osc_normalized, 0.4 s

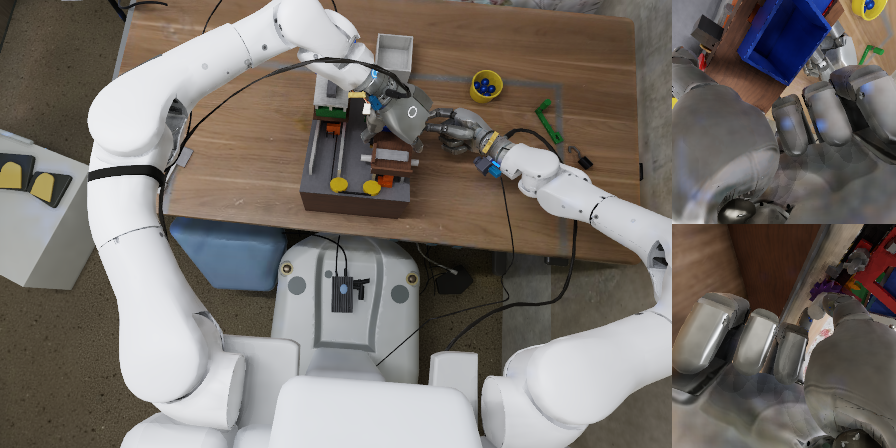R 548 -122 126, -10 96 -25, -68 12 72, 13, tips -57 -149 233, -55 -171 234, -29 -143 139, -8 -144 134, 11 -149 126. L 467 -42 229, 30 7 -95, -5 -99 -9, 92, tips -79 115 219, -80 226 219, -33 153 124, -12 156 120, 8 161 112. Camera 107 43 1037, 20 2 -98, 8 -100 0

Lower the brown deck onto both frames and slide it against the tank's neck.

[0.000, 0.000, 0.000, 0.000, 0.000, 0.000, 0.40, -0.020, 0.032, 0.012, -0.015, -0.040, 0.013, 0.000, 0.000, 0.000, 0.000, 0.000, 0.000, 0.000, 0.000, 0.000, 0.000, 0.002, 0.001, 0.000, 0.000, 0.000, -1.00, 0.000, 0.000, 0.000, 0.000, 0.000, 0.000, 0.000, 0.000, 0.000, 0.000, 0.000, 0.000, 0.000, 0.000, 0.000]
